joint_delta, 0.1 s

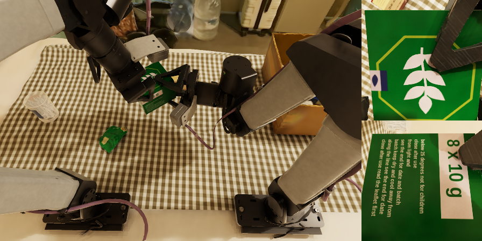R joints 27 99 24 70 -50 -99, 265 52 170, 22 97 -5, -9 7 99, 69. L joints -22 75 70 -66 8 34, 250 104 202, 24 -24 -94, -83 -55 -7, 89. Camera -70 -3 548, 53 2 -85, 2 -100 -1

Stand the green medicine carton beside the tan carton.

R500500500500500500494 L495520467545498490501
